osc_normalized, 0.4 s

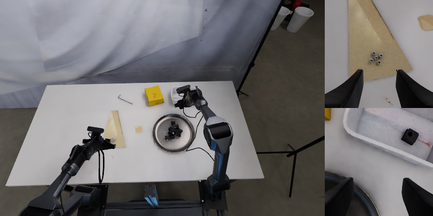R 479 -219 108, 37 6 -93, 26 -96 4, 58. L 256 244 138, 56 -13 -82, -24 -97 -1, 38. Camera -117 -44 1026, 53 -3 -85, -6 -100 0

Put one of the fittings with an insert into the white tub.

[-0.261, 0.125, -0.003, 0.001, 0.070, 0.056, -0.37, 0.033, -0.031, -0.094, 0.018, 0.124, -0.003, 0.38]
